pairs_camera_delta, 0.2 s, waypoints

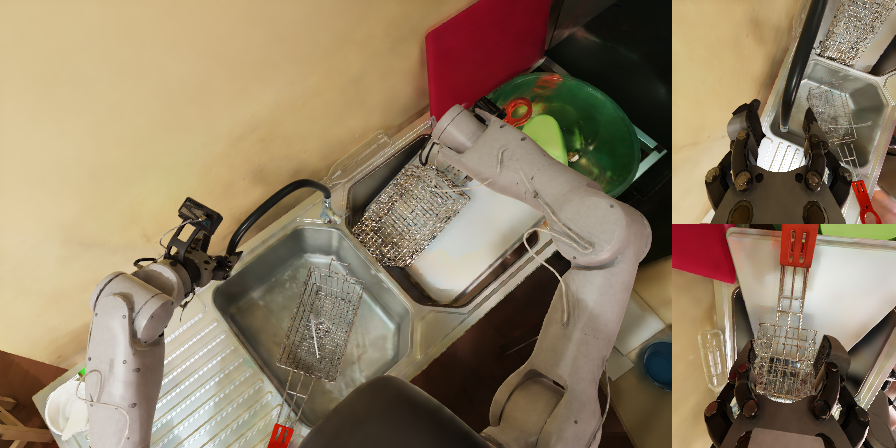R 294 -151 1171, 23 4 97, 73 65 -20, 85. L -215 47 959, 35 -31 88, 88 44 -19, 55. Camera 1305, 0 -40 -91

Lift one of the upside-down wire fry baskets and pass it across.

R: position x=+8 y=-1 z=+6 rotation rx=+1.2 ry=+1.9 rz=+1.3 grip=-1 | L: position x=-2 y=+8 z=-15 rotation rx=+0.0 ry=+0.1 rz=-0.1 grip=-1
